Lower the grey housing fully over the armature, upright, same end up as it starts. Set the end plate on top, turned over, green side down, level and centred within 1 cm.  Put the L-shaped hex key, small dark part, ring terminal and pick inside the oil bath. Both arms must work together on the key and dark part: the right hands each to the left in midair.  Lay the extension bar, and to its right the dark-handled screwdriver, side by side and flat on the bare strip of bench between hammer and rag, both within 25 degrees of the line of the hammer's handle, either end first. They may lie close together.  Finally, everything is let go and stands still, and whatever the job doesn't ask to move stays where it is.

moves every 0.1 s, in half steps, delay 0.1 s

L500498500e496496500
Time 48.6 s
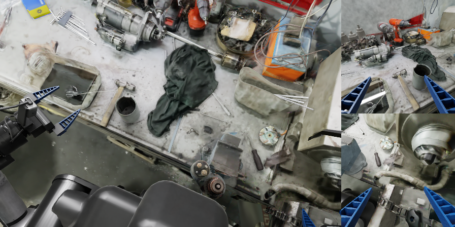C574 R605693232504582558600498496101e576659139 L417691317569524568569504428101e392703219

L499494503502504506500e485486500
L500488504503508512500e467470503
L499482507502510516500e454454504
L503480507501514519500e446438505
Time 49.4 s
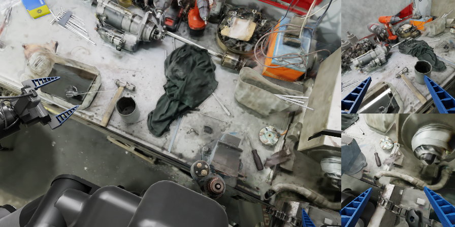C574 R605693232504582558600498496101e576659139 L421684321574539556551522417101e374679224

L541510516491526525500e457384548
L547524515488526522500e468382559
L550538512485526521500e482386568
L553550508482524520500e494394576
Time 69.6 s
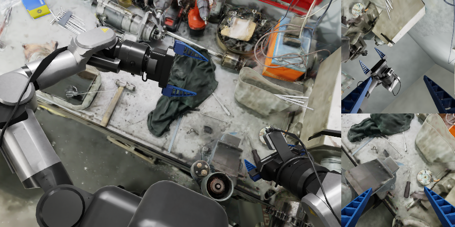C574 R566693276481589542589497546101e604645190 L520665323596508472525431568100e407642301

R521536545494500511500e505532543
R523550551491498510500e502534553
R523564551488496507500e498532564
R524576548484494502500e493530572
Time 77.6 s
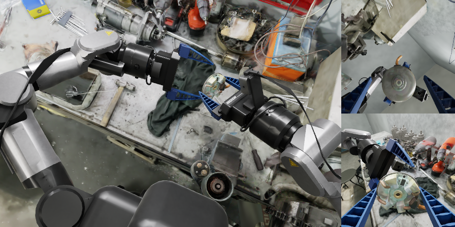C574 R524660316438542566577516562079e601646215 L523663319596508472525431568100e407641301

L508490493
L508490493
L508490493
L507490495
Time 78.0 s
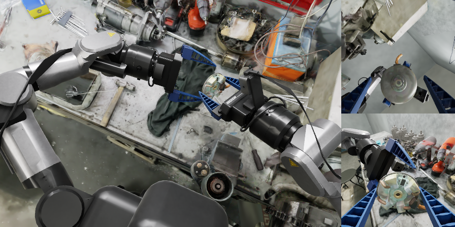C574 R524660316438542566577516562079e601646215 L525662318596508472525431568100e407640301

L506492493
L506492493
L506492493
L506492493
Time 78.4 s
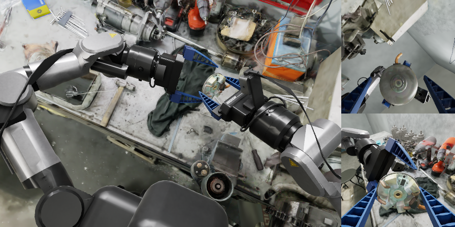C574 R524660316438542566577516562079e601646215 L526662317596508472525431568100e407640301

L506492493
L505492496
L507492495
L507492495
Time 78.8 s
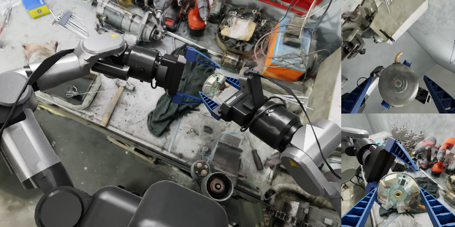C574 R524660316438542566577516562079e601646215 L527661316596508473525431568100e408639301

L506492493
L506492493
L504494494501500497460
L503494497501500497460
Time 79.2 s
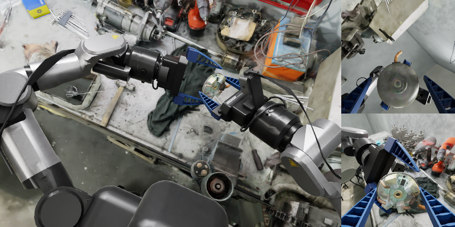C574 R524660316438542566577516562079e601646215 L528660315596508473525430567086e408639301

L502498499500500500460
L500498500500500500460
L500498500500500500460
L501498502500500500460
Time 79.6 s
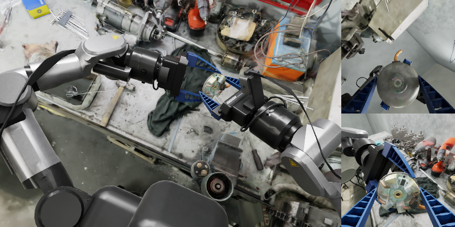C574 R524660316438542567577516562079e601646215 L528660314596508472525430567077e408639301

hold
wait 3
R498500501499500498522
R500500500499500498522
R498500501500500500518
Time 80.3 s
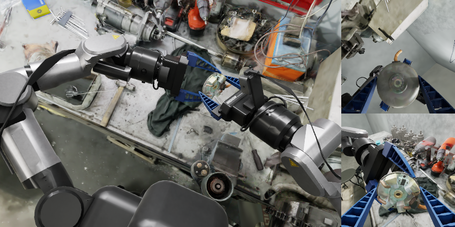C574 R524660316438542567577515562098e601646215 L528660315596508472525430567077e408639301

hold
hold
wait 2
R526476474
R550450447
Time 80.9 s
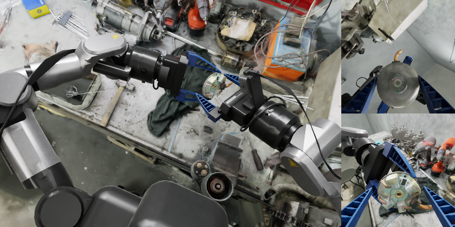C574 R525659313437542565576516563100e601644214 L528660315596508472525430567077e408639301

R555418454498504496460
R540406466493504494460
R520430485498502496460
R506470498504500498475
